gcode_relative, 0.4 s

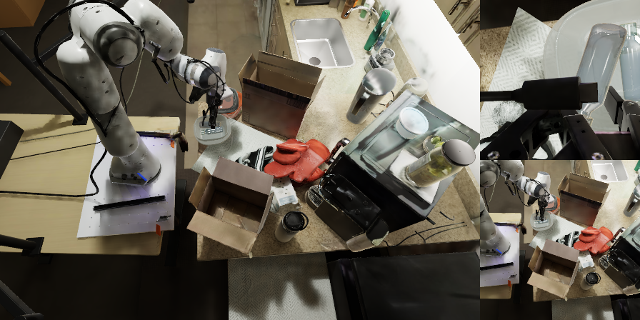R 323 172 138, -14 -36 -92, 9 92 -37, 37. Camera 390 -531 1128, 4 45 -89, 100 -9 0

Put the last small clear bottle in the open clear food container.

G91 G1 X0.6 Y-1.2 Z-26.4 A1.2 B3.2 C13.9 S0.2
